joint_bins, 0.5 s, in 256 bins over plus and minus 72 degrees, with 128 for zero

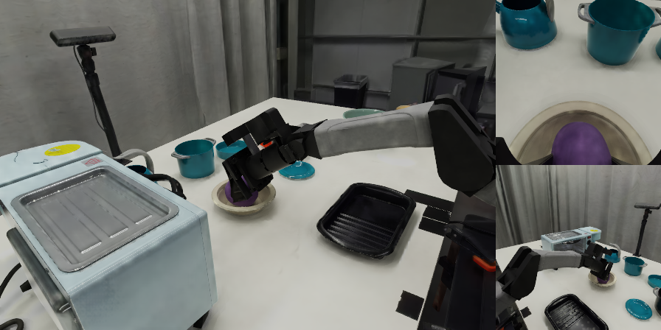R joints -2 151 133 -17 2 0, 674 -25 28, 81 -6 -59, -5 -100 2, 51. Camera 291 506 443, 50 -74 -45, -84 -54 -5

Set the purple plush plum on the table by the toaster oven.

128 120 130 117 128 128 113
